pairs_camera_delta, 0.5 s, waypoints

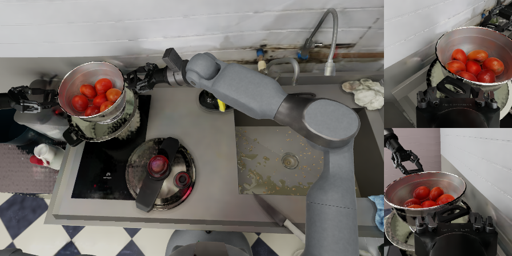R -223 -178 771, -86 -4 50, 27 -88 39, 69. L -497 -110 758, 59 -19 78, 67 65 -35, 70. Camera 899, -7 -42 -91

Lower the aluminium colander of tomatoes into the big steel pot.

R: position x=-14 y=+25 z=+68 rotation rx=-0.2 ry=-0.1 rz=-0.1 grip=-41 | L: position x=-13 y=+25 z=+69 rotation rx=-0.1 ry=+0.0 rz=+0.2 grip=-41
